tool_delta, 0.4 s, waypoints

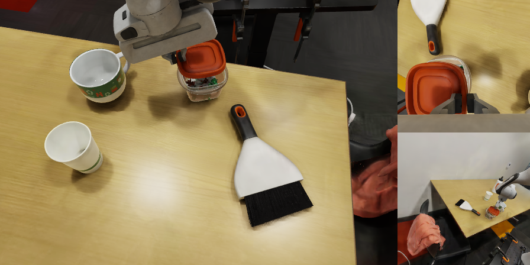R -54 438 425, 22 98 4, -96 22 -17, 7. Camera 552, -1 89 47, 100 1 0

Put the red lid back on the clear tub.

R510500503499499497493
